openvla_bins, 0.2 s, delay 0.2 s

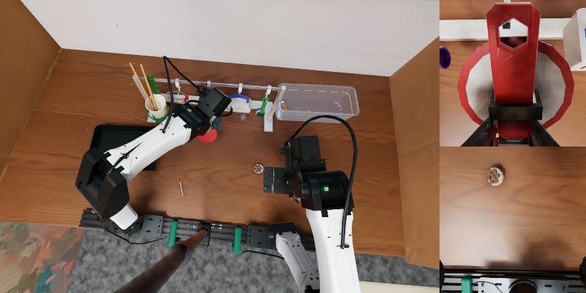R 187 97 641, 1 10 100, 100 7 -1, 94. L -41 -111 783, 4 -27 96, 100 9 -1, 22. Camera 871, 1 -34 -94

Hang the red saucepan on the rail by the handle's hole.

128 128 128 128 128 128 255 128 125 132 128 128 128 0
